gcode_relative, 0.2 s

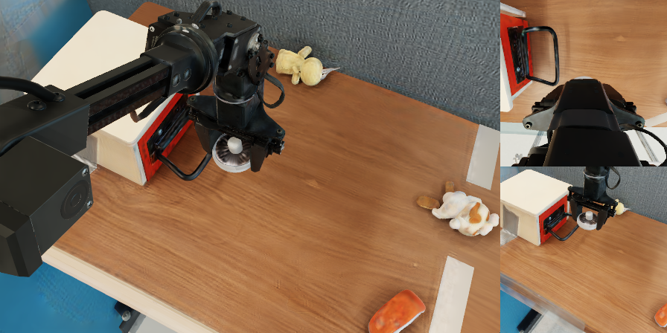R 326 5 115, 0 1 -100, 7 -100 -1, 46. Camera 28 -180 629, 47 26 -84, 49 -87 0

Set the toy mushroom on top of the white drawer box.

G91 G1 X0.2 Y29.1 Z5.5 A0.0 B0.0 C3.9 S0.0
